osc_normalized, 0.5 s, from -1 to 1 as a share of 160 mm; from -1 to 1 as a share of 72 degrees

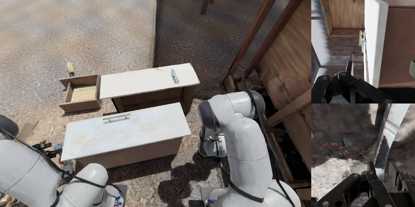R 244 -412 24, -40 -24 -88, 51 -86 0, 28. L 228 571 371, 42 -91 1, 0 -1 -100, 88. Camera 3 7 1111, 57 5 -82, 3 -100 -4

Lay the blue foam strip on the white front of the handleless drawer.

[0.007, 0.004, 0.175, 0.001, -0.001, 0.005, 1.00, 0.000, 0.000, 0.000, 0.000, 0.000, 0.000, -1.00]
